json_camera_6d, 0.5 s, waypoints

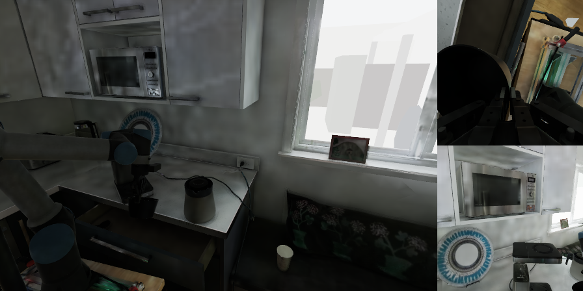R -353 232 932, -9 99 5, -4 5 -100, 5. Camera 868, -1 -94 -35
{"arm": {"position": [-0.353, 0.232, 0.932], "rotation": [0.995, 0.089, -0.037, -0.042, 0.051, -0.998], "gripper": 0.005}}

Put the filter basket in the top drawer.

{"arm": {"position": [-0.344, 0.311, 0.901], "rotation": [0.927, 0.122, -0.355, -0.329, -0.189, -0.925], "gripper": 0.000}}
